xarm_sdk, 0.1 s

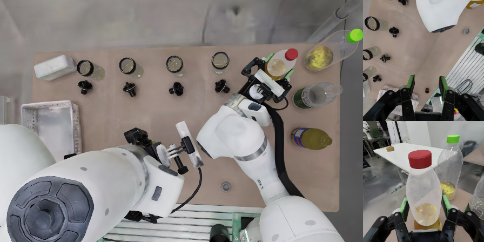R 626 -406 150, 72 -65 -25, -67 -74 -1, 65. L 375 -77 338, 1 -2 -100, -91 -42 0, 49. Camera 449 -206 852, 1 14 -99, 0 -99 -14
right.set_servo_cartesian([626.0, -406.1, 149.6, -177.1, -75.7, -45.0])
right.set_gripper_position(671)
left.set_servo_cartesian([374.9, -77.1, 338.4, -179.9, -1.4, -65.4])
left.set_gripper_position(512)

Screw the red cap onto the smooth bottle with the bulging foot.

right.set_servo_cartesian([650.2, -420.5, 157.2, -178.6, -76.7, -43.4])
right.set_gripper_position(254)
left.set_servo_cartesian([375.0, -77.2, 338.4, -179.9, -1.3, -65.3])
left.set_gripper_position(510)
